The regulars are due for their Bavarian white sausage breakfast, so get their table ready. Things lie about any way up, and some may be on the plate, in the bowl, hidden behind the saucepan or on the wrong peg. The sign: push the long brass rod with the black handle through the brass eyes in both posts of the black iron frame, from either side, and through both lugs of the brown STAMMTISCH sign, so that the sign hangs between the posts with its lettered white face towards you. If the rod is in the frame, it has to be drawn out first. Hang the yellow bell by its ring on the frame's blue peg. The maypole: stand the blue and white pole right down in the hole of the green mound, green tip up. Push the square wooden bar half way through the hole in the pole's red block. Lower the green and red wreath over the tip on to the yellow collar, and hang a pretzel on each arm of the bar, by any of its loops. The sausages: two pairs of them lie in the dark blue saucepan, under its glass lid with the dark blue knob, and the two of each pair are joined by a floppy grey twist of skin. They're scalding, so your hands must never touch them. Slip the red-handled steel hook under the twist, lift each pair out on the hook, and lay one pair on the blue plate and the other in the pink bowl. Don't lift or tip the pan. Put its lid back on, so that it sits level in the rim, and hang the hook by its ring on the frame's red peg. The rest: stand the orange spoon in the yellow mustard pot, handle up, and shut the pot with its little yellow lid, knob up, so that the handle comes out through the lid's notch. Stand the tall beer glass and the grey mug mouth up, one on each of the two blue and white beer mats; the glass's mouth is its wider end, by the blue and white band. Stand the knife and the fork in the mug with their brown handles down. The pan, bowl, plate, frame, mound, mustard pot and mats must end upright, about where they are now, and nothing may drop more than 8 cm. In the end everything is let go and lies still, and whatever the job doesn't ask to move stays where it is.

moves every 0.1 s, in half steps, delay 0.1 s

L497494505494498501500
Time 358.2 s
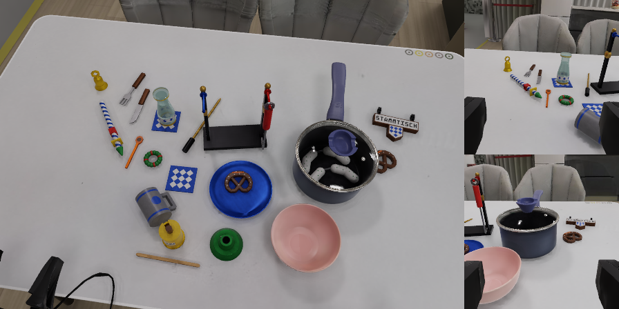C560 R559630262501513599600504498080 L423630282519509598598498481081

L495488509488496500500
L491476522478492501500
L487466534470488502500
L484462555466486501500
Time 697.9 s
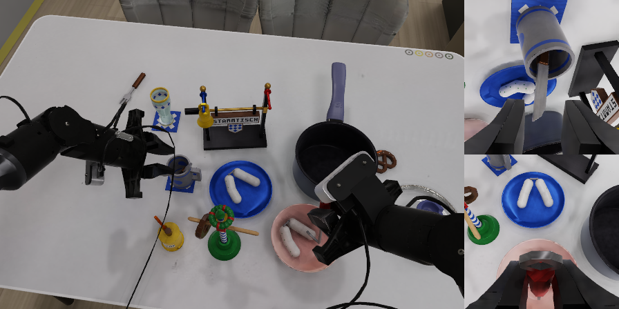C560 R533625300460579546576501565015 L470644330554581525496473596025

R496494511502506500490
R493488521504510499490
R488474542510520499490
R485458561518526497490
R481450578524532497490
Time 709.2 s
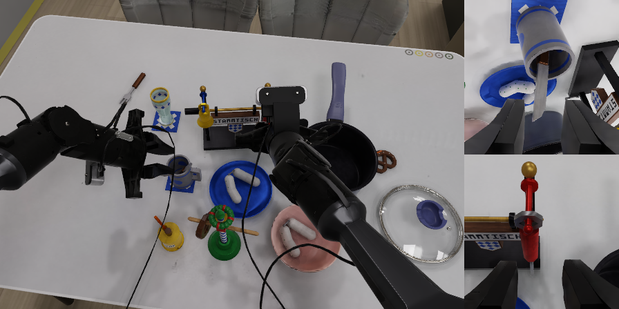C560 R520636344497566575600499505029 L470644330553581525496473596025

R550518466
R554516470500504500500
R560516469500504498500
R569520463498506498500
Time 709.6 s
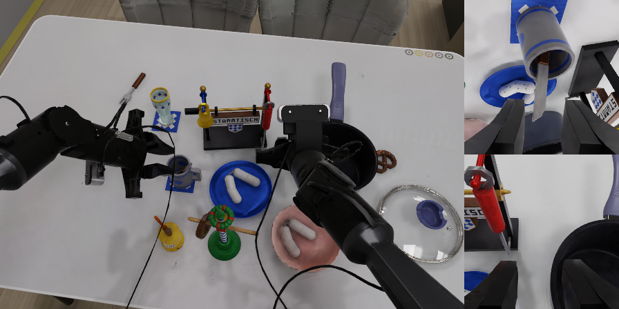C560 R530638338500567574600498502029 L470644330553581525496473596025

R551518474
R551520472498504498514
R556522468498504498514
R569526462498506498506
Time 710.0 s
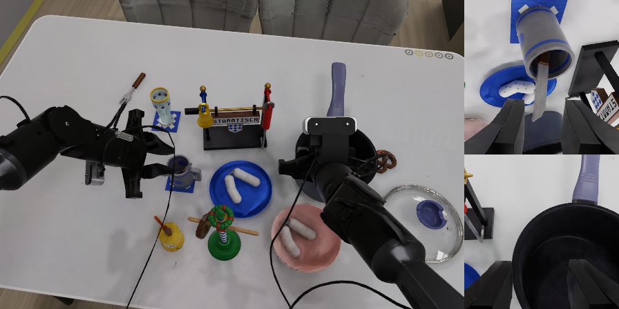C560 R540639333503567574600497499040 L470644330553581525496473596025

R551524472
R551524472498504500510
R558526467496504501510
R571530459496506503500
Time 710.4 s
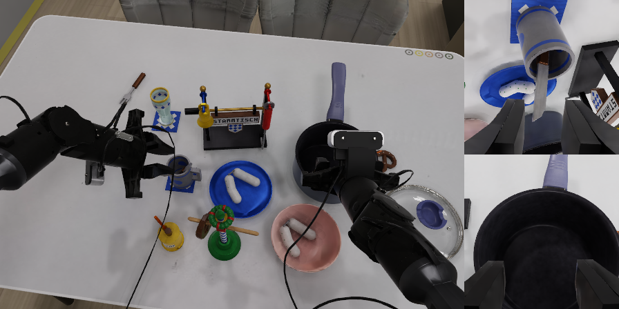C560 R550641328505566575600497496050 L470644330553581525496473596025

R552526468496504501500
R550528468496504501510
R558530465496506503510
R571534457497508505500
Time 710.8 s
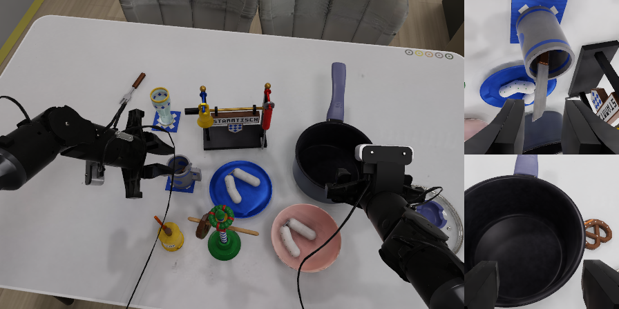C560 R560642323506566575600497494060 L470644330553581525496473596025

R552532468494506503500
R552530468496506503511
R560532465498506502511
R573536459498508502505
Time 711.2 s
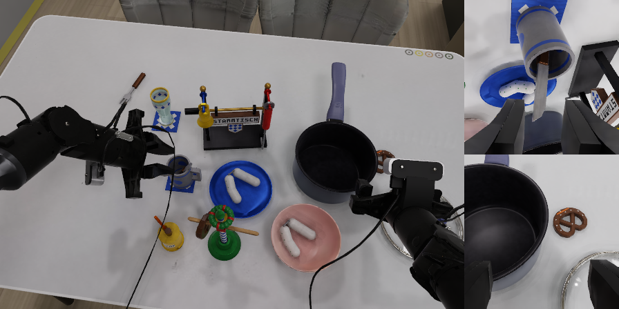C560 R570643317508565575600498491070 L470644330553581525496473596025

R550532470498506500500
R549532473498506502505
R554534470499506504505
R562536467499506504500
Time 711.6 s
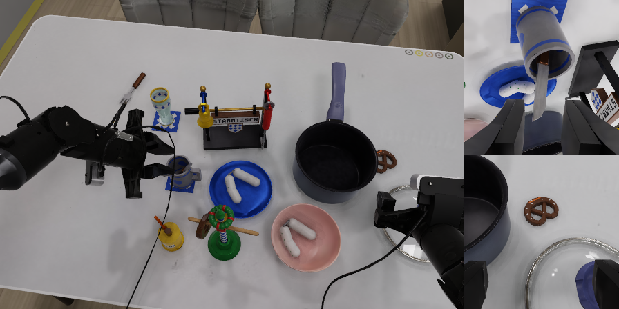C560 R581645312512565575599497488076 L470644330553581525496473596025

R537532476
R530532481
R528534484499502506500
R528538484499502508500
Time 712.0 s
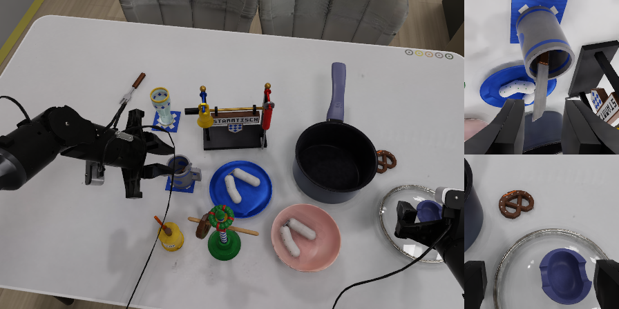C560 R590646308514563576599496485077 L470644330553581525496473596025

R524542484497502508500
R513538490496502511500
R507538493496502511500
R503540495496502511500
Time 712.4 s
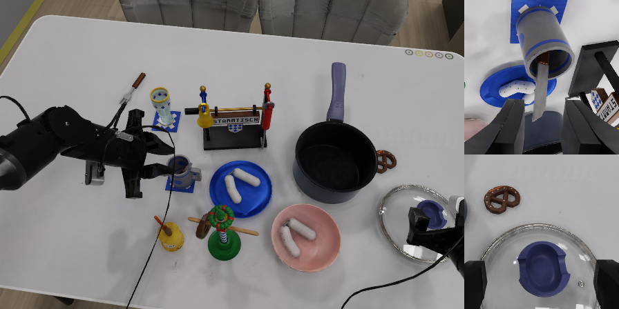C560 R594648306515563576599495485077 L470644330553581525496473596025

R504540497496502513500
R506540497496502513500
R504540497498502512500
R502538500498502510500
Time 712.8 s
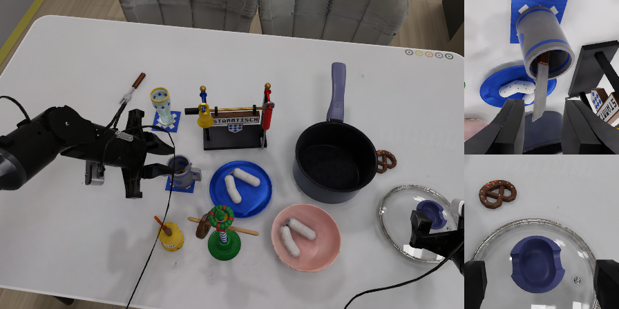C560 R596650305514564576599496485077 L470644330553581525496473596025

R498538500498502510500
R498534500498502510500
R496530499498504512500
R494528499498504512500
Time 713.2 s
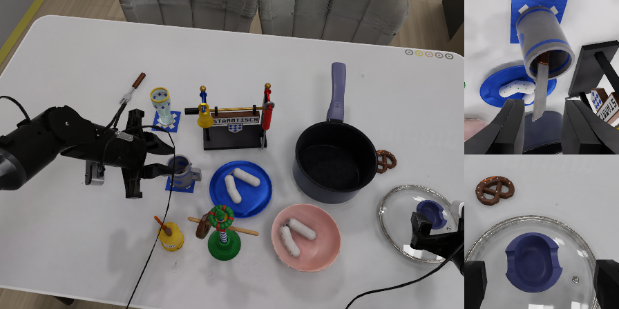C560 R597652305514564576599495486077 L470644330553581525496473596025

R494526499498504512500
R492526499498504510500
R494526499498504510500
R494520499497502508500
R494512501499500506500
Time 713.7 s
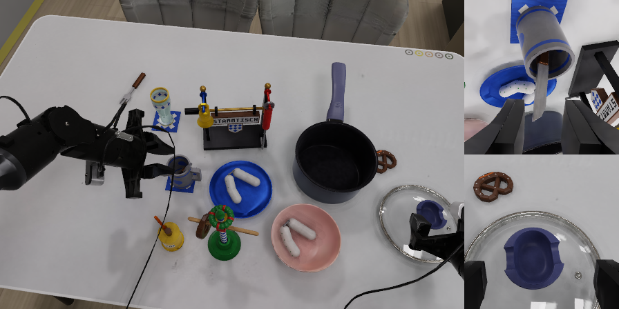C560 R597654305513565575599498485077 L470644330553581525496473596025

R494506501
R496502501
hold
hold
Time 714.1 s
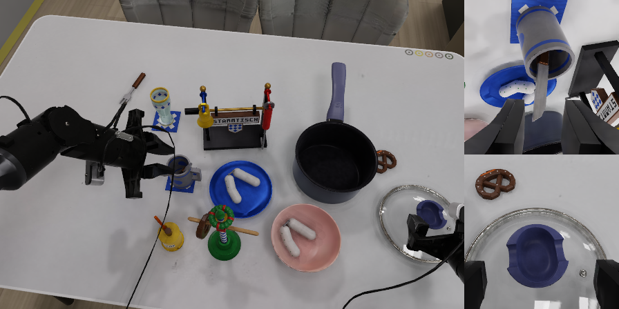C560 R596655305512565575599500485077 L470644330553581525496473596025

hold
R500508512
R501514522
R502514526
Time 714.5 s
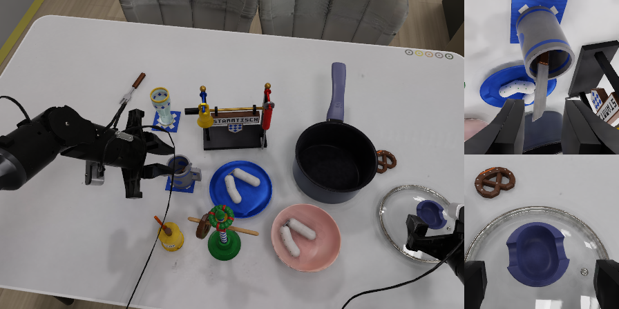C560 R596657305511566574599501484077 L470644330553581525496473596025

R504506528504500499500
R506502525
R505500523
R505500523
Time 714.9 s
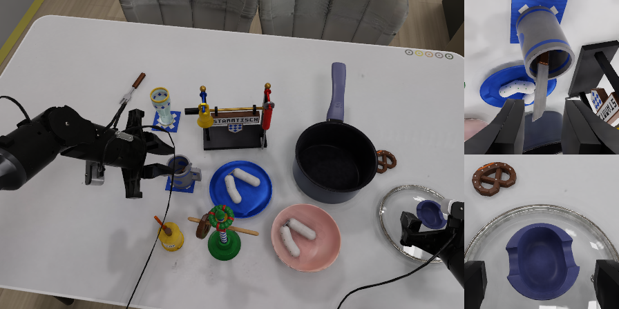C560 R596660308510567574599502484077 L470644330553581525496473596025

R505498521
R505496521
R505494519
R503490518
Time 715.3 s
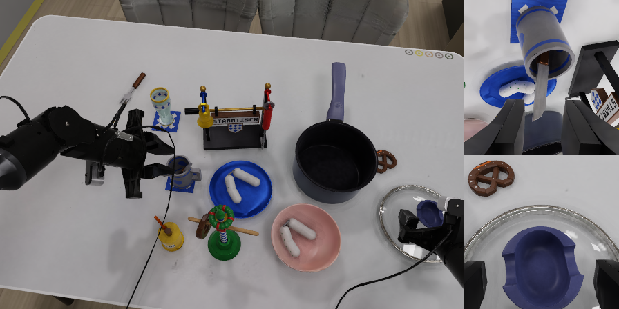C560 R596662310511567573599502484077 L470644330553581525496473596025

R502488514506498497500
R502486512
R503486510
R503486510504498497460
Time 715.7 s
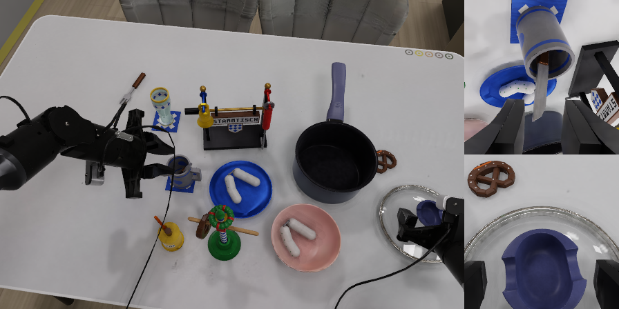C560 R596663311510567574599502484077 L470644330553581525496473596025

R503486510504498497460
R503488508504500497460
R503492504502500498460
R503492504502500498460
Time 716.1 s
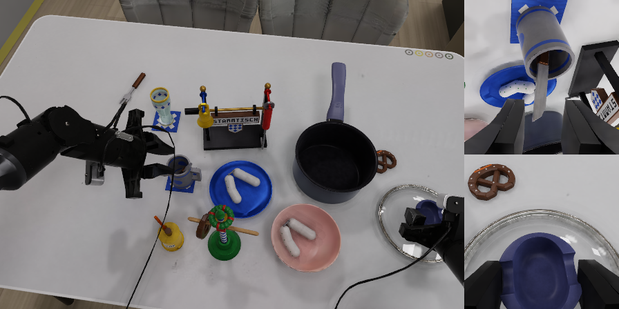C560 R596662311510566574599502485050 L470644330553581525496473596025

R501492504502500500460
R501494504
R501494504
R501494504
R500494502
R500496502
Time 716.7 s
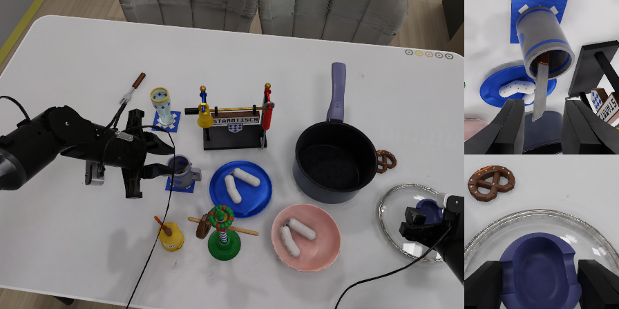C560 R596662312510566574599502485050 L470644330553581525496473596025

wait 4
L497502505505504503500
L491502509507508505500
L481506521514516512500
L472510532521522517500
L465512539525528521500
L460512542528532524500
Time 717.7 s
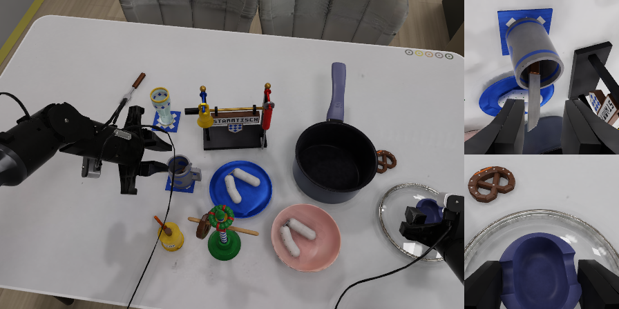C560 R596662312510566574599502485050 L467645333551582527506466594025

L458512547530532526500
L459512549532534526500
L459512553532534528500
L458510555532534528500
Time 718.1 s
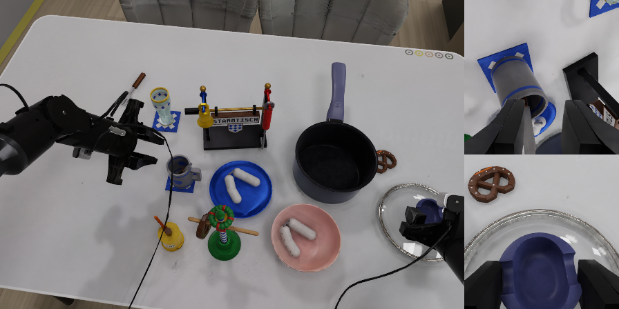C560 R596662312510566574599502485050 L461648339546584529528455585025

L458508557532534528500
L458506557534534527500
L456506557534534527506
L456504559535534529506
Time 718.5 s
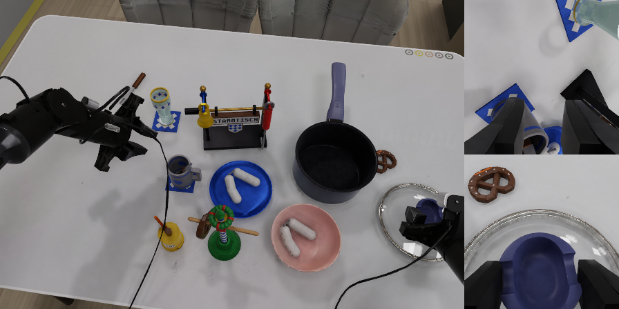C560 R597662312510566574599502485050 L455651346542585533550449570026

L456502559535534529505
L456498561535534531500
R501484504504500499490 L454496561537534531500
R501466508506498499490 L455494563537532531500
